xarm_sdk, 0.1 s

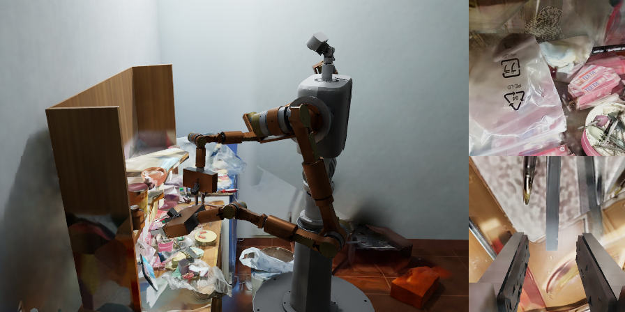R 462 77 54, 0 11 -99, 99 -16 -1, 23. L 419 469 150, 93 2 -37, 1 -100 -1, 84. Camera -334 1658 920, 35 -87 -34, -93 -37 0
right.set_servo_cartesian([462.5, 76.7, 53.9, -179.2, -6.4, 81.0])
right.set_gripper_position(229)
left.set_servo_cartesian([419.1, 468.7, 150.5, -178.7, -68.4, -0.4])
left.set_gripper_position(848)

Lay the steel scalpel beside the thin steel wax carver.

right.set_servo_cartesian([462.6, 77.4, 44.2, -179.3, -6.3, 81.4])
right.set_gripper_position(232)
left.set_servo_cartesian([419.2, 468.9, 150.5, -178.5, -68.5, -0.6])
